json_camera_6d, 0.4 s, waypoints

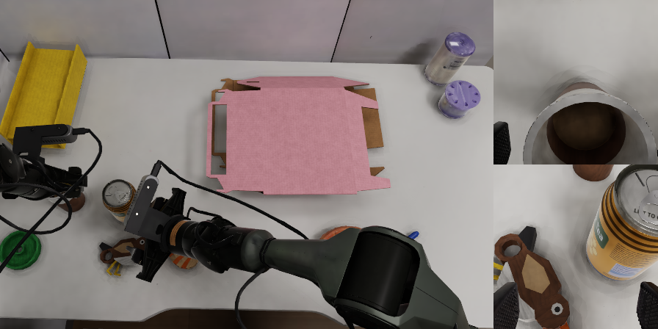R -194 120 798, -68 1 73, 31 -90 30, 69. L -364 40 823, -1 16 99, 100 -2 2, 86. Camera 863, 1 -40 -91
{"right": {"position": [-0.194, 0.120, 0.798], "rotation": [-0.666, -0.429, -0.610, 0.306, -0.903, 0.301], "gripper": 0.069}, "left": {"position": [-0.364, 0.040, 0.823], "rotation": [-0.023, -0.988, 0.155, 1.000, -0.020, 0.017], "gripper": 0.086}}

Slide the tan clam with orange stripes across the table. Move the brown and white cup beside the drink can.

{"right": {"position": [-0.168, 0.134, 0.809], "rotation": [-0.871, -0.235, -0.432, 0.104, -0.947, 0.304], "gripper": 0.068}, "left": {"position": [-0.364, 0.040, 0.824], "rotation": [-0.020, -0.988, 0.156, 1.000, -0.018, 0.014], "gripper": 0.085}}
